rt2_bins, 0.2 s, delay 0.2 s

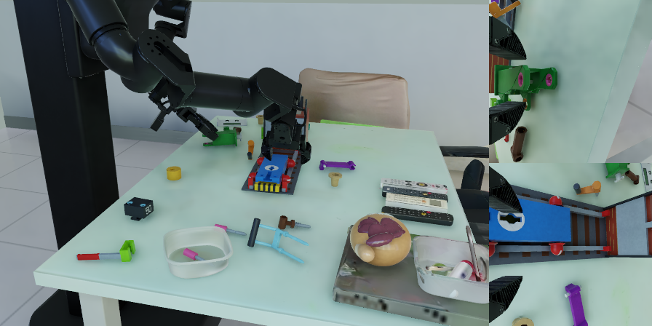R 419 87 85, -10 66 -75, 100 7 -7, 81. L 101 363 42, 68 27 -69, -38 93 0, 56. Camera 648 -1114 556, -26 89 -37, 96 28 0

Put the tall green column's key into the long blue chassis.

0 128 128 128 128 128 128 56 132 130 124 128 128 128 119
